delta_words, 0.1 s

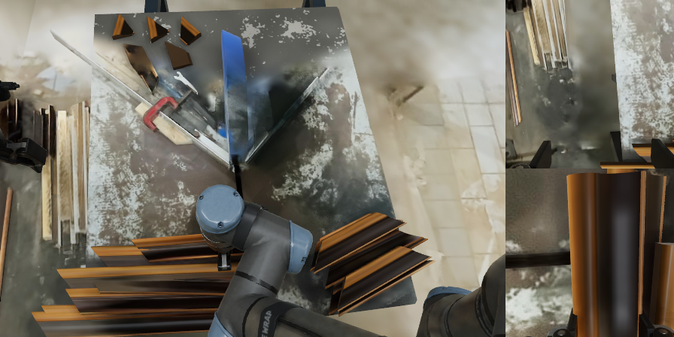R -22 909 169, 0 100 0, 8 0 -100, 52. L -407 705 269, 0 100 1, 100 0 3, 88. Camera 939, 5 93 37, 100 -5 0

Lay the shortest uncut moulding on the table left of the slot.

R up 12 tipaway 0 close 40 L right 0 tipaway 0
